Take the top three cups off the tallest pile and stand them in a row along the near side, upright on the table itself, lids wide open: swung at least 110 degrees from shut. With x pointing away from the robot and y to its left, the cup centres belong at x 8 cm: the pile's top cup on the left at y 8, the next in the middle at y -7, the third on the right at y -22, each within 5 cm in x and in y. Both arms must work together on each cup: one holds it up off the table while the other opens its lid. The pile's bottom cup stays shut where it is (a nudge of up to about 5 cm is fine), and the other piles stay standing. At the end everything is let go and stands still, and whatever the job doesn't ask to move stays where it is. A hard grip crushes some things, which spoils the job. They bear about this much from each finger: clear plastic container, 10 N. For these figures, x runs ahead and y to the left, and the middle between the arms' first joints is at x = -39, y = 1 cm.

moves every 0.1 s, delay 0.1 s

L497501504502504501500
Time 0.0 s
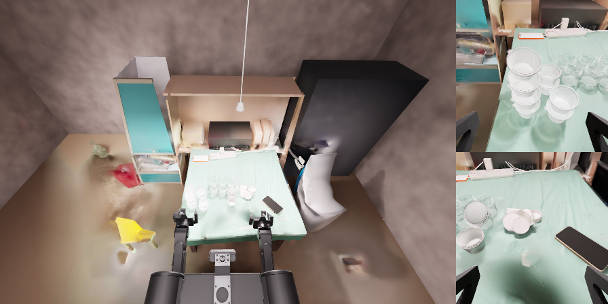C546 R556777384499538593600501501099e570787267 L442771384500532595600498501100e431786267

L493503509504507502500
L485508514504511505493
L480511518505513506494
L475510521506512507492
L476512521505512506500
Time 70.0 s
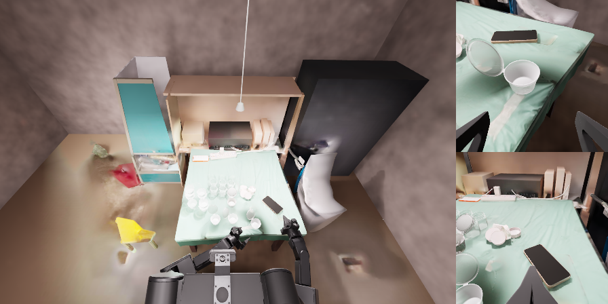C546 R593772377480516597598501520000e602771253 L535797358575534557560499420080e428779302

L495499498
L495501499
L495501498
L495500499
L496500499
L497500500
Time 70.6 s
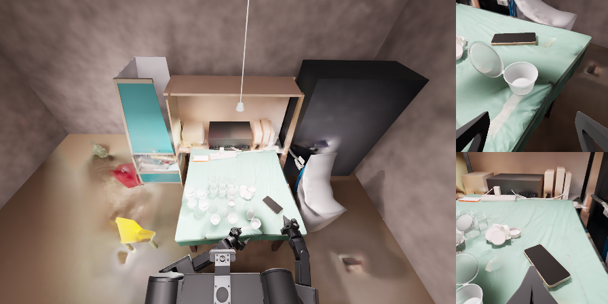C546 R593772377480516597598501520000e602771253 L534797358575534557561499421080e427779301

hold
hold
hold
hold
hold
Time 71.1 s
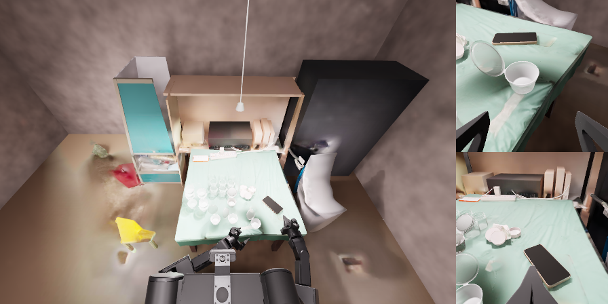C546 R593772377480516597598501520000e602771253 L534797358575534557561499421080e426779301

hold
hold
hold
hold
hold
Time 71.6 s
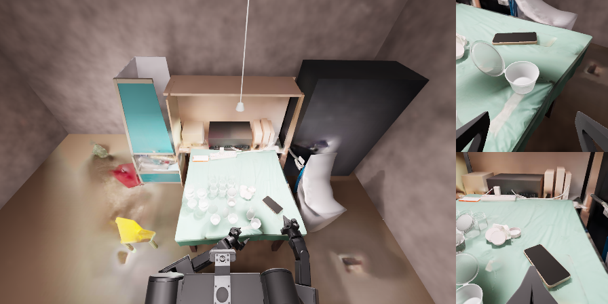C546 R593772377480516597598501520000e602771253 L534797358575534557561499421080e426779301

hold
hold
hold
hold
hold
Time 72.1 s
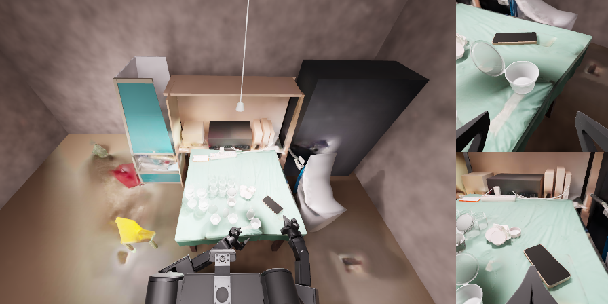C546 R593772377480516597598501520000e602771253 L534797358575534557561499421080e426779301

done
